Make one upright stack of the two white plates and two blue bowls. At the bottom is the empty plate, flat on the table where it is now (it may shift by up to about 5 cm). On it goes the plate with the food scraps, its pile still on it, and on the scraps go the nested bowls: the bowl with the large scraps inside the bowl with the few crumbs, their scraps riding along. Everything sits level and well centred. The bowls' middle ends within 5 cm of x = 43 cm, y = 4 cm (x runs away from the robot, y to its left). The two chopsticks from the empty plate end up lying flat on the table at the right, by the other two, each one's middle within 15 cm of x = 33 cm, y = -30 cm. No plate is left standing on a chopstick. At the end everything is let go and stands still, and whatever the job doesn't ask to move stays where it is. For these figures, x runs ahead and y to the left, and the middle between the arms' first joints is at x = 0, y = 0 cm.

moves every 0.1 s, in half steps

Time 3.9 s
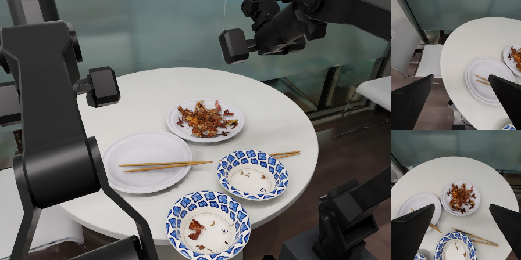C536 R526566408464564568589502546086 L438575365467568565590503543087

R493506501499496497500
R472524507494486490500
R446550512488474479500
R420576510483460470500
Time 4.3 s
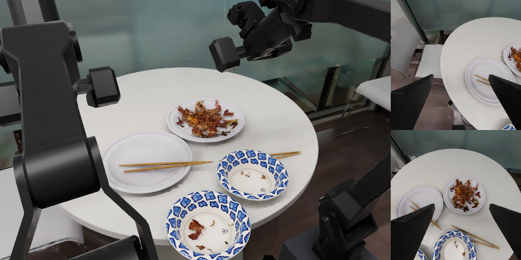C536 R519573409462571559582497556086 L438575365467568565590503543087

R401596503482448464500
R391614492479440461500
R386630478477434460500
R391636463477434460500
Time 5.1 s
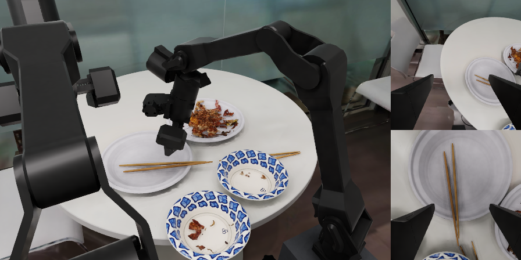C536 R483622395476597506510496599086 L438575365467568565590503543087

R475550470492476489500
R490518489497490496500
hold
hold
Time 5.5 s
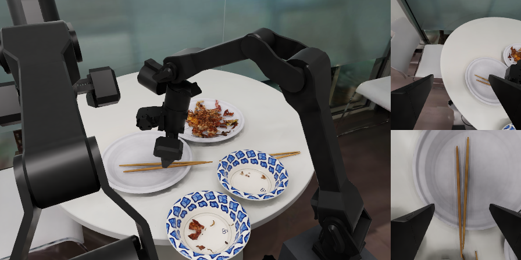C536 R481626392479598502502499600086 L438575365467568565590503543087

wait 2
R495510502499500502495
R494522504499500502495
R496522503500500500492
R497522501500500500492
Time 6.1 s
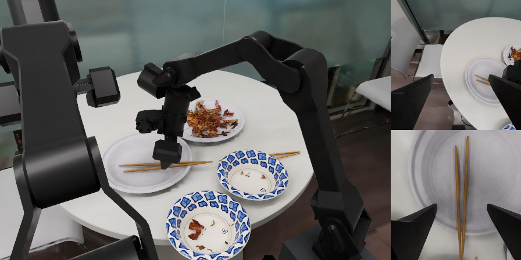C536 R480629393478598502502499600073 L438575365467568565590503543087

R495524502500500500492
R495530502500500500492
R495528502500500500492
R496530503500500500492
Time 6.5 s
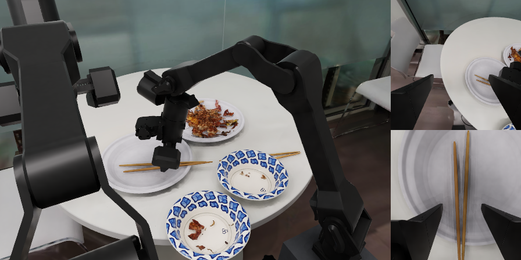C536 R479635393478597502502498600059 L438575365467568565590503543087

R497530501500498500495
R498520499500500500492
R498508499498500499492
R500502500498500499492
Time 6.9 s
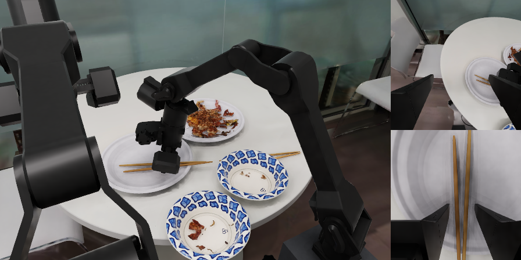C536 R479638393478598502502499600042 L438575365467568565590503543087

R500500500500500500492
R501502498500500500492
R501502498500500500492
R502500501500500500492
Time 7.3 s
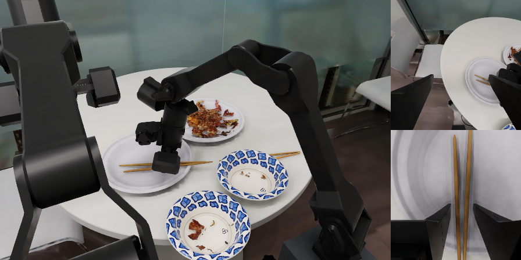C536 R479638393478598501502499600025 L438575365467568565590503543087

R502502501500500500492
R499498502500500500492
R500500500500500500492
R500500500500500500493
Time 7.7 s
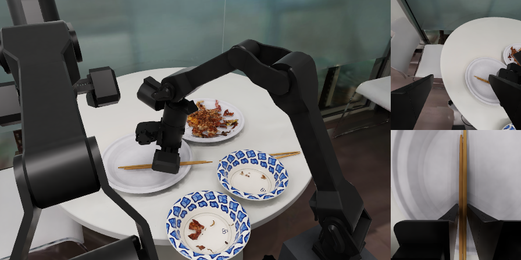C536 R479638393478598501502499600012 L438575365467568565590503543087

R501500498500500500495
R500500500500500500495
R500500500500500500495
R500500500500500500495
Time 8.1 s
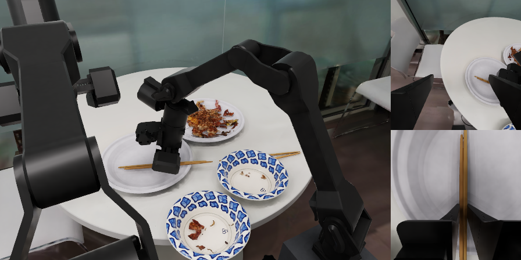C536 R479638393478598501502499600008 L438575365467568565590503543087

R500500500500500500495
R500500500500500500495
R500500500500500500495
R500500500500500500506
R500492500
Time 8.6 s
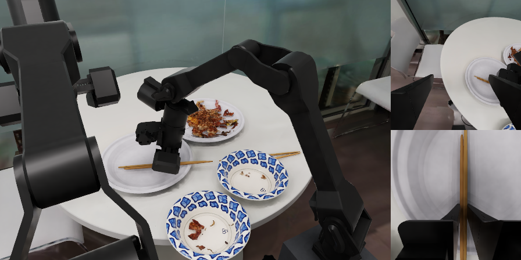C536 R479638393478598501502499600007 L438575365467568565590503543087

R500484500
R500474500
R500470500
R500468500
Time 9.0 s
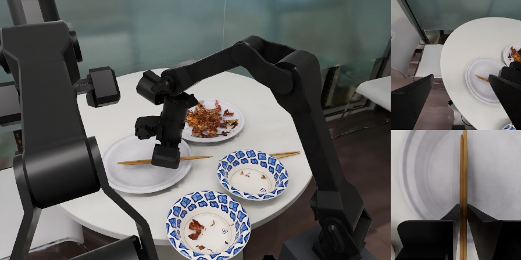C536 R479633393478598501502499600008 L438575365467568565590503543087

R500470500
R500480500
R500480500
R500476500
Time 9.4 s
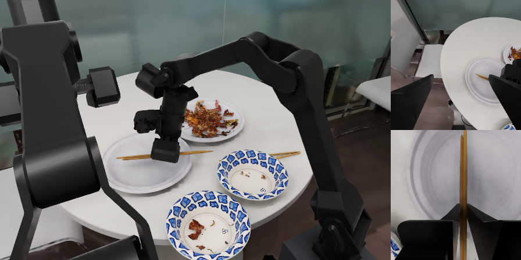C536 R479629393478598501502499600008 L438575365467568565590503543087

R500468500
R501470498
R501482498
R500486500
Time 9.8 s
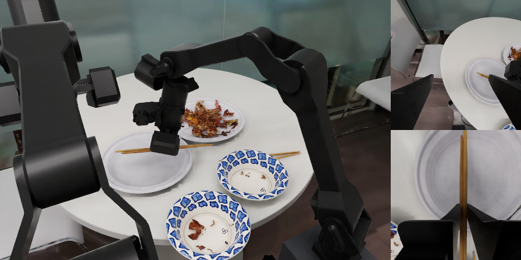C536 R479624393478598501502499600008 L438575365467568565590503543087

R501482503
R500486500
R498494499
hold
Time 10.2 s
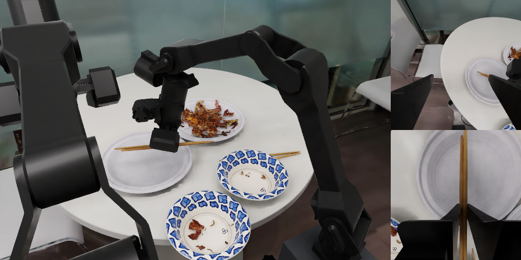C536 R479622393478598501502499600008 L438575365467568565590503543087

hold
R506502505
R524506518
R549510537500496500500
R574514554499494497500
R595516561498492499500
